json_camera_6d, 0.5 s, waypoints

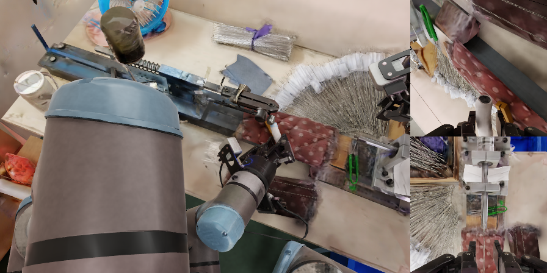R 360 -54 573, 0 42 91, -36 85 -39, 26. L 180 11 711, 52 -52 68, -73 14 67, 29. Camera 764, 0 -42 -91
{"right": {"position": [0.360, -0.054, 0.573], "rotation": [0.932, 0.329, -0.152, -0.363, 0.847, -0.389], "gripper": 0.026}, "left": {"position": [0.180, 0.011, 0.711], "rotation": [0.440, 0.845, 0.304, -0.733, 0.142, 0.665], "gripper": 0.029}}

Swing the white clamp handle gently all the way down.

{"right": {"position": [0.360, -0.054, 0.573], "rotation": [0.932, 0.329, -0.152, -0.363, 0.847, -0.389], "gripper": 0.025}, "left": {"position": [0.158, 0.011, 0.731], "rotation": [0.153, 0.857, 0.492, -0.862, -0.128, 0.490], "gripper": 0.030}}
